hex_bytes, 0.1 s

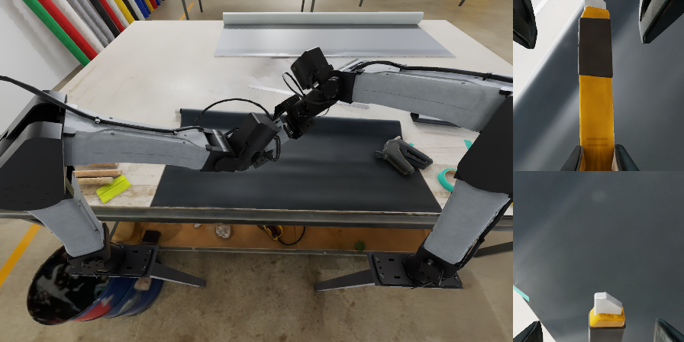R 75 407 448, -45 83 34, 57 56 -60, 62. L 15 428 403, 29 55 78, 55 58 -61, 17. Camera 557, -1 83 56, 100 1 0

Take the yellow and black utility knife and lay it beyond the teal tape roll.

8008008008008008005D2800800800800800800FFF
